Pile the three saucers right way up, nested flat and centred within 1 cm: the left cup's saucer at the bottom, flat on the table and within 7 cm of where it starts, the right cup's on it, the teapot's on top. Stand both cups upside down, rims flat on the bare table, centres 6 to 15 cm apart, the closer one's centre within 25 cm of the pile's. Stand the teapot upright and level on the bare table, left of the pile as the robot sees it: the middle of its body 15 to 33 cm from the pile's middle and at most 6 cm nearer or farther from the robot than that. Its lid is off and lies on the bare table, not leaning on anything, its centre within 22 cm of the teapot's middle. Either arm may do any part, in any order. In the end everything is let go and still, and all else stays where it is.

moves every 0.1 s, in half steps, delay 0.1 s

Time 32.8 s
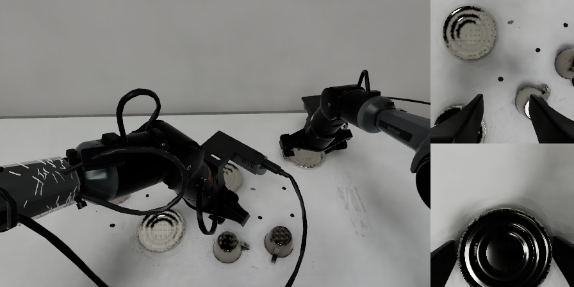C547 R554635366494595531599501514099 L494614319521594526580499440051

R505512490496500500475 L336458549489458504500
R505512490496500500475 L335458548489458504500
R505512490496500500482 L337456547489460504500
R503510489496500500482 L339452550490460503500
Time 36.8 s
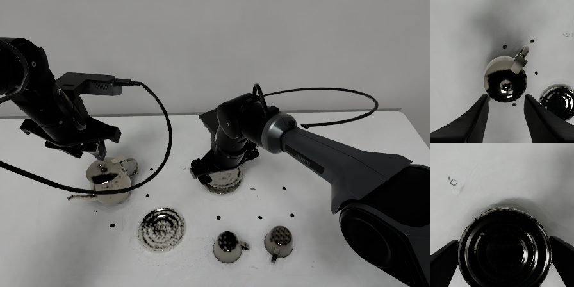C547 R501629348483595526585501552092 L439601337504598521599499486039

R502522499 L503564512
R502516499 L502558511
R502512499499500498514 L502536508
R502512499499500498508 L501518506
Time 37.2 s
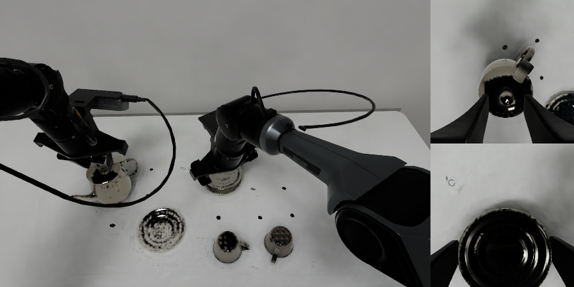C547 R501630348483595525585501552093 L439610338504598520599499486039

R502508499499500498506 L500508504
R502504499 L499504503
R497476490 L501504502503500501461
R492450479499496498500 L501504502501500502461
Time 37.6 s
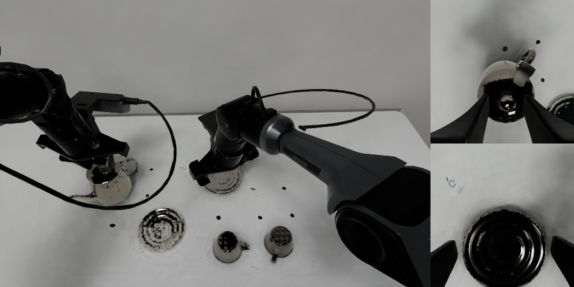C547 R500630348483595525585501552099 L439611338504598520599499486031

R469456444497488499500 L501504502501500502477
R441468409499478498500 L498504501501500502485
R418492374498470497500 L498504501501500502485
R406510356498464497500 L498504501500500500485
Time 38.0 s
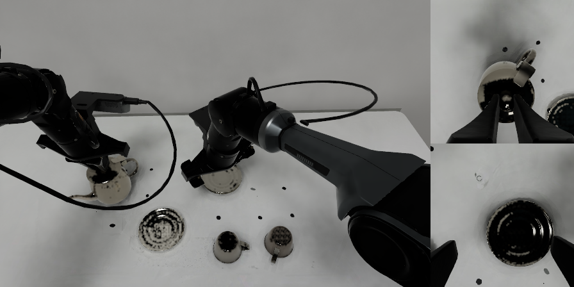C547 R495622340481595524581501558099 L439611339504598521599499486016

R408514359499466498500 L499488498
R416512368500468500500 L499472498
R439508402500476500500 L492454498500496500490
R459506431500484500500 L484436500500494500490
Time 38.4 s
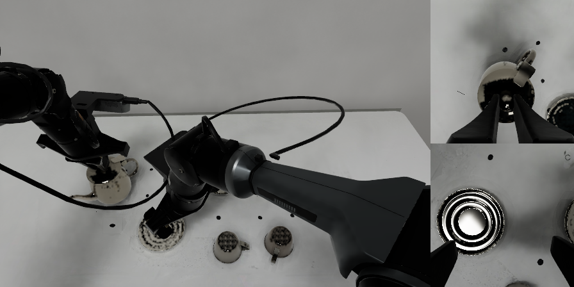C547 R479623315477595519567501575099 L439610339504598520599499486016

R480506463500492500500 L448444510502476499490
R495506484 L412458520502462499490
R500506493 L377486527502446499490
R504506495 L360506531500438500490
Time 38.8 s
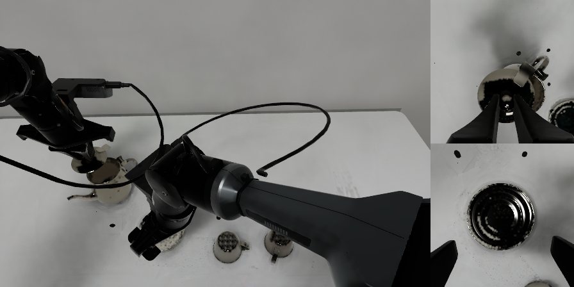C547 R476623311476595519564501577099 L431605341502598522600499499016

R505504497 L375538526498444501490
R502504496 L397556522498454501490
L439570518500472500490
L469578519504484500490
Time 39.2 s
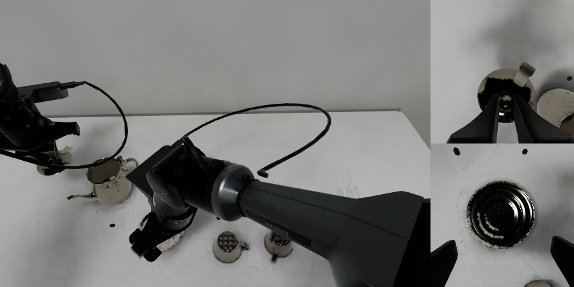C547 R477624311476595518564501577099 L411613344494598519596500529016

L491578512504494500490
L498578508
L497560507
L497544507
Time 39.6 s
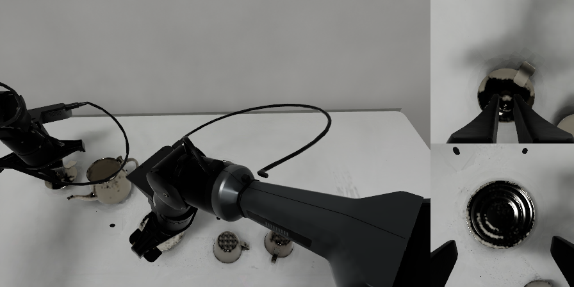C547 R477624311476595518564501577099 L408629345494598519594499533016

L497522507
L499508505
L499498505
L498498501
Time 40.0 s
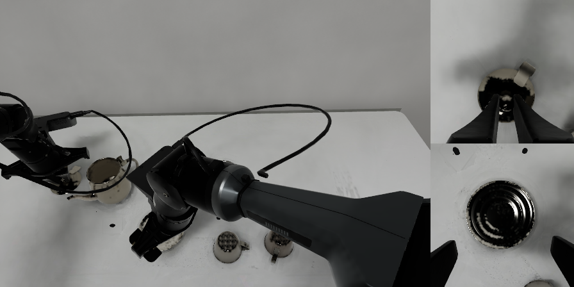C547 R477624311476595518564501577099 L408632346494598520594499533016

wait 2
R498506501 L498498501500498500523
R498514501 L500498500500500500523
R493534504 L500496500500500500517
R491556505 L500492500
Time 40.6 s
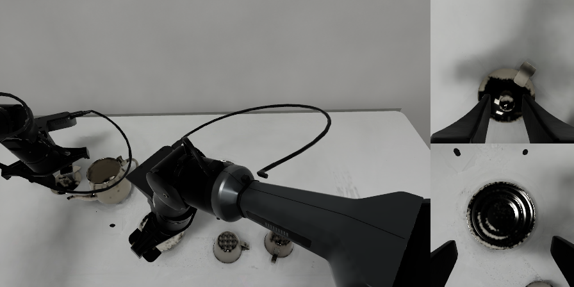C547 R476624311476595519564501577099 L408632346494598520594499533036

R489566504 L504458495
R489564504 L507424489
R483546510 L509400483
R476528519 L510390485
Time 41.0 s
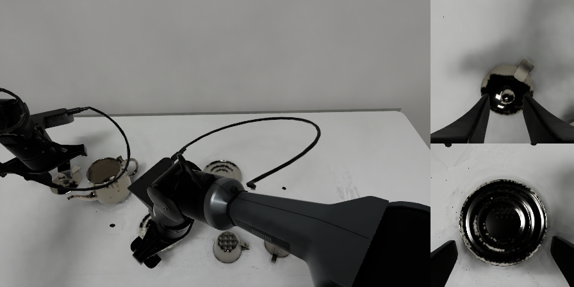C547 R475634311477596518564501577099 L408625344493598519594500534037

R474514523 L511408487
R478510518 L513426487
R489512509 L513452490
R498510504 L511470496
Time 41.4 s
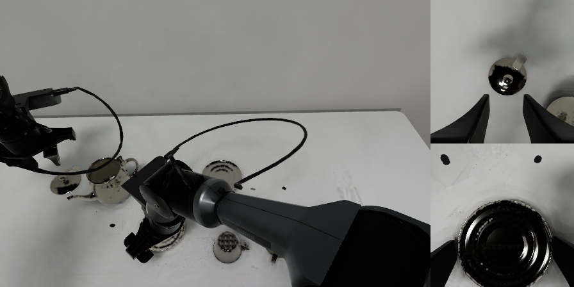C547 R470635315475595519564501577099 L408614343493598520594500534037

R502510499 L509480499
R503510498 L509484499
R503510498498498497475 L509484499
R503510498498498497475 L510486501
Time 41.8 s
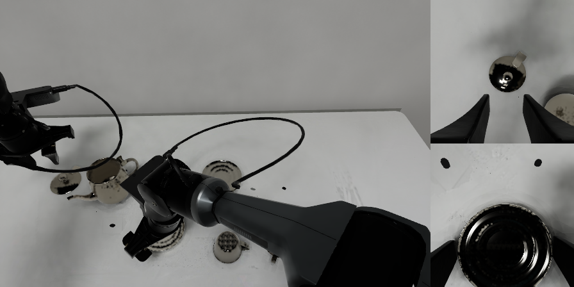C547 R470635315475595519564501577093 L409613342493598520594500534037

R503510498498500497482 L507488500
R503510498498500497482 L505492501
R503510498498500497482 L503494501
R503508498
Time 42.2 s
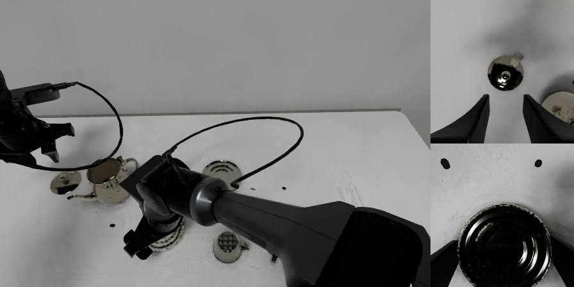C547 R470635315476595519564501577093 L409611342493598520594500534037

R503508498
R503508498
R503506498
R503478498
R505448497
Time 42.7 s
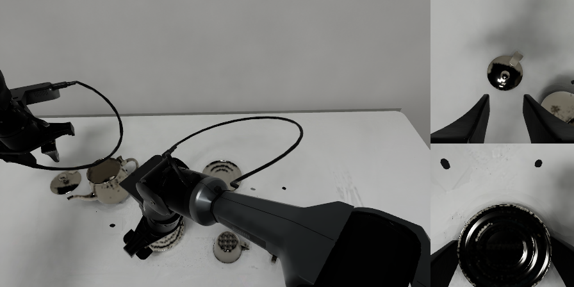C547 R470635315476595519564501577093 L410611342493598520594499534037

R511428507500502500490
R514408520502504503490
R537416557507514508490
R563430590508522509490
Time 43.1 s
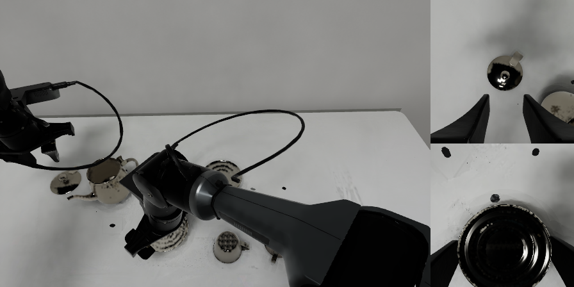C547 R473630314481597515565501576093 L410611342493598520594499534037

R595448620508532509490
R615460634507536508490
R613460630507536508490
R604458622509532507490
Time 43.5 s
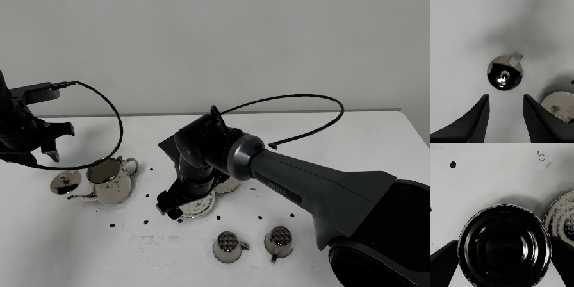C547 R488627331482597519577501564093 L410611342493598520594499534037

R573476591508524505490
R550492563505516504490
R522502536505508504490
R506504522507504503490
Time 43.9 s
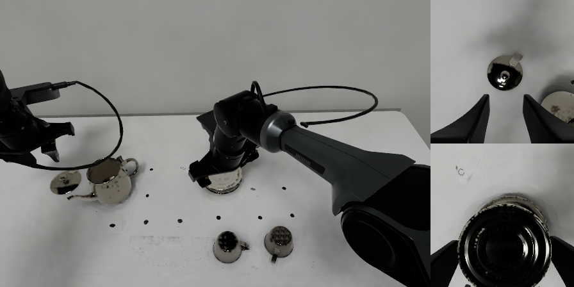C547 R502629345485597521585502552093 L410611342493598520594499534037

R499492517508502505490
R496482516509502507490
R496476516510500505490
R496476516508500505490
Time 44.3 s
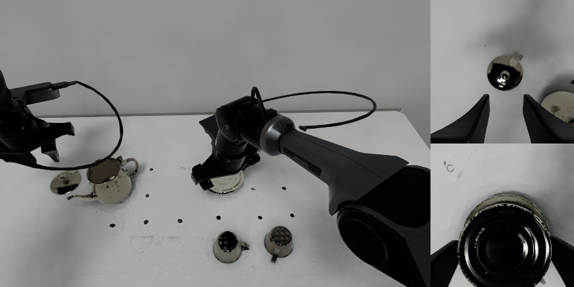C547 R502631345485597521585502552093 L410611342493598520594499534037

R498474515508500505490
R498472515508502505490
R497474514508500505490
R496476512508500505490
R496480509507500503490
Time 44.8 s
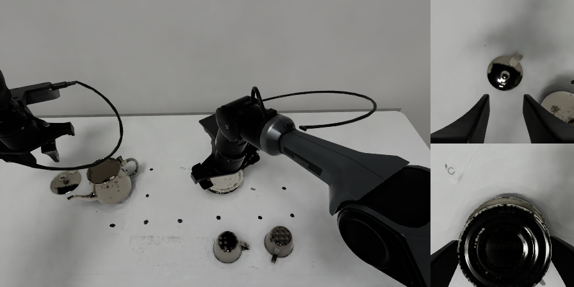C547 R501630345484596522585502552093 L410611342493598520594499534037

R499490505
hold
hold
hold
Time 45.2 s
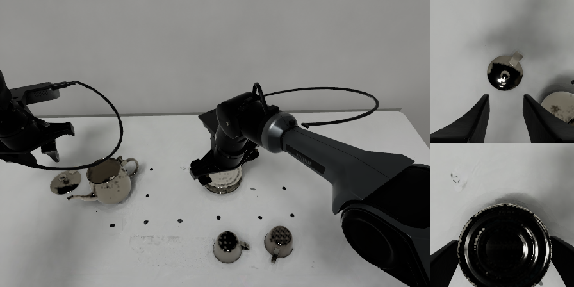C547 R501628346483595525585502552093 L410611342493598520594499534037

R501508502
R501514502
R501518502
R503520501
R503520498
R505520497
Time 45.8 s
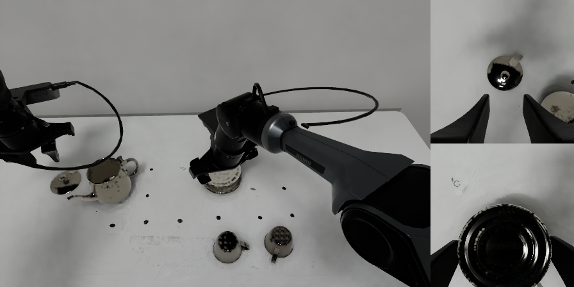C547 R500628347482595526585502552092 L410611342493598520594499534037

R504518495496500498514
R504518495496500498508
R504516495496500498506
R504516495
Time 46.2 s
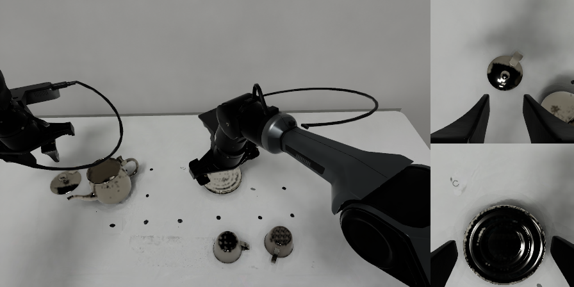C547 R501629347482595526585502552099 L410611342493598520594499534037

R502514496
R502510496
R502500496
R501490497
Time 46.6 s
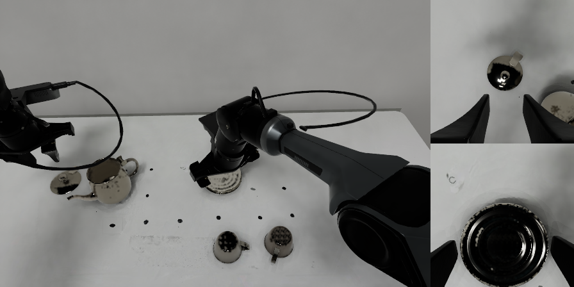C547 R501630347483595525585502552099 L410611342493598520594499534037

R503454493
R505416490
R507388484
R509378480
